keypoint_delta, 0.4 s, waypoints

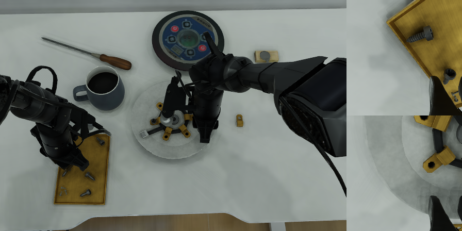R 84 800 336, 3 100 -4, 8 4 100, 26. L -233 826 252, -10 98 -15, 82 -1 -57, 26. Camera 863, 2 91 41, 100 -2 0

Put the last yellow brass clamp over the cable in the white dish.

R535494516471500507519499500 L500500500504500497496500502
